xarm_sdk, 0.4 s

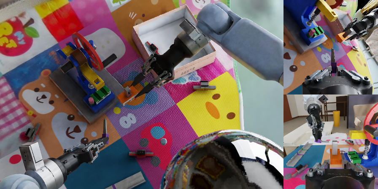R 439 -63 103, -22 91 -35, 97 21 -7, 30. L 343 69 101, 32 -75 -58, -43 -66 61, 14. Camera 33 93 1113, 35 -15 -92, -40 -92 0
right.set_servo_cartesian([438.8, -62.8, 102.6, -169.2, -69.2, 92.2])
right.set_gripper_position(247)
left.set_servo_cartesian([342.5, 68.9, 101.4, 133.4, -32.2, -3.2])
left.set_gripper_position(116)

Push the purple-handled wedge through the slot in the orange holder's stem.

right.set_servo_cartesian([463.6, -10.2, 85.2, -166.9, -69.2, 96.1])
right.set_gripper_position(0)
left.set_servo_cartesian([353.2, 55.4, 115.7, 123.0, -28.4, 8.9])
left.set_gripper_position(0)
